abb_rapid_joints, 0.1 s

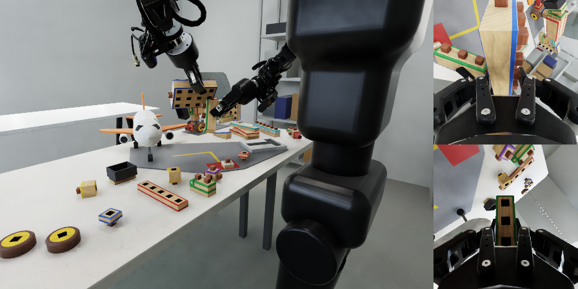R joints 71 -25 -16 89 111 5 -13, 341 43 167, 20 87 -44, -70 45 56, 32. L joints -88 46 13 -99 -29 -9 22, 379 55 253, 25 -72 -64, 64 -38 67, 44. Camera -131 587 296, 62 -73 -29, -77 -64 0
T_ROB_R: MoveAbsJ [71.0,-25.2,-15.8,89.4,111.1,5.2,-12.7], vmax, fine, tool0;
T_ROB_R: g_MoveTo 32.1;
T_ROB_L: MoveAbsJ [-87.5,45.8,12.9,-99.3,-29.5,-8.5,21.6], vmax, fine, tool0;
T_ROB_L: g_MoveTo 44.3;

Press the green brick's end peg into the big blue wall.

T_ROB_R: MoveAbsJ [71.3,-25.6,-15.7,89.4,111.4,4.8,-13.1], vmax, fine, tool0;
T_ROB_R: g_MoveTo 0.0;
T_ROB_L: MoveAbsJ [-86.8,46.1,13.1,-99.7,-29.0,-8.6,20.9], vmax, fine, tool0;
T_ROB_L: g_MoveTo 0.0;
